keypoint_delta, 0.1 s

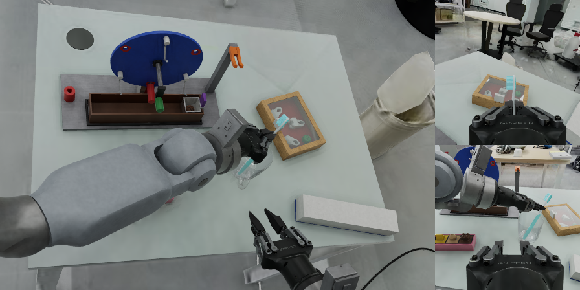R 315 729 242, -21 54 81, 97 0 25, 30. L 373 770 436, 75 43 50, 61 -18 -77, 4. Camera 880, 28 86 44, 95 -31 0

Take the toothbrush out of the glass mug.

R500500500496500499504500501 L505478509497501504502499497
